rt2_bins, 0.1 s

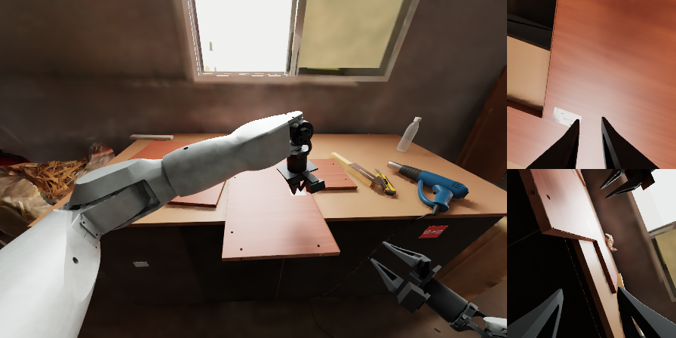R 404 -278 43, 88 47 -9, 27 -33 90, 58. L 585 -82 109, 5 -15 -99, -34 93 -16, 24. Base. Camera 150 62 477, 83 0 -55, 0 -100 1

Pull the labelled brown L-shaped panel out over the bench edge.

0 128 142 129 121 118 134 92 133 115 124 135 130 115 187 128 128 128
